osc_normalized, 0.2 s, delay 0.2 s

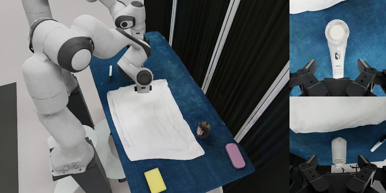R 444 48 139, 20 69 -70, -96 28 0, 85. L 499 251 133, 0 0 -100, -94 33 0, 85. Camera 160 -769 1055, 21 57 -79, 94 -35 0

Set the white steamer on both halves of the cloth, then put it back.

[0.041, 0.178, -0.004, -0.006, 0.001, -0.022, -1.00, 0.000, 0.000, 0.000, 0.000, 0.000, 0.000, -1.00]
